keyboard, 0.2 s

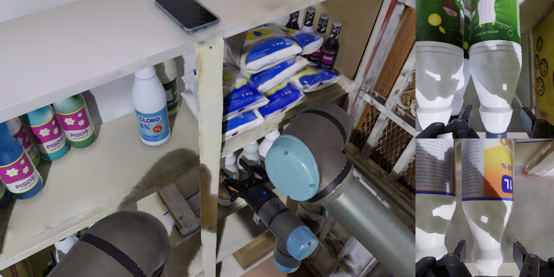R 72 862 665, -54 7 84, -84 -1 -54, 65. L -345 844 403, -53 17 83, -84 0 -54, 65. Camera 712, 0 74 67, 100 0 0

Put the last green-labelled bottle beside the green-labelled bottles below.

R> d5 s8 L> d6 s8
